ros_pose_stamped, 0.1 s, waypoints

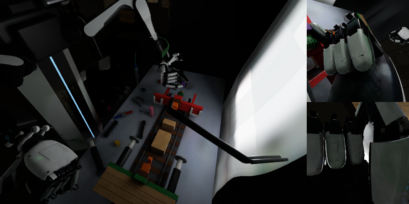R 355 -359 231, 20 0 -98, -97 -13 -20, 0, tips 39 80 63, 39 56 67, 23 74 8, 39 72 -5, 53 72 -17. L 473 290 178, 78 -4 -63, 3 -99 10, 16, tips 32 -94 69, 31 -51 72, 20 -74 9, 32 -73 -5, 47 -73 -20. Camera 619 -317 679, -32 60 -73, 88 47 0
right_pose: {position: {x: 0.3555, y: -0.3593, z: 0.2312}, orientation: {x: -0.746, y: 0.658, z: -0.076, w: 0.064}}
right_gripper: {position: 0.0000}
right_thumb: {thumb_x: 0.0395, thumb_y: 0.0805, thumb_z: 0.0628}
right_index: {index_x: 0.0387, index_y: 0.0560, index_z: 0.0673}
right_middle: {middle_x: 0.0233, middle_y: 0.0737, middle_z: 0.0082}
right_ring: {ring_x: 0.0387, ring_y: 0.0718, ring_z: -0.0049}
right_little: {little_x: 0.0528, little_y: 0.0724, little_z: -0.0167}
left_pose: {position: {x: 0.4725, y: 0.2900, z: 0.1775}, orientation: {x: 0.902, y: 0.037, z: 0.429, w: 0.038}}
left_gripper: {position: 0.0160}
left_thumb: {thumb_x: 0.0316, thumb_y: -0.0938, thumb_z: 0.0695}
left_index: {index_x: 0.0309, index_y: -0.0510, index_z: 0.0719}
left_middle: {middle_x: 0.0195, middle_y: -0.0739, middle_z: 0.0089}
left_ring: {ring_x: 0.0321, ring_y: -0.0729, ring_z: -0.0047}
left_little: {little_x: 0.0473, little_y: -0.0727, little_z: -0.0199}

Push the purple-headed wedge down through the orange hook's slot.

right_pose: {position: {x: 0.3562, y: -0.3591, z: 0.2311}, orientation: {x: -0.745, y: 0.659, z: -0.075, w: 0.063}}
right_thumb: {thumb_x: 0.0394, thumb_y: 0.0806, thumb_z: 0.0628}
right_index: {index_x: 0.0388, index_y: 0.0554, index_z: 0.0675}
left_pose: {position: {x: 0.4708, y: 0.2880, z: 0.1662}, orientation: {x: 0.901, y: 0.066, z: 0.428, w: 0.019}}
left_gripper: {position: 0.0000}
left_index: {index_x: 0.0309, index_y: -0.0509, index_z: 0.0720}
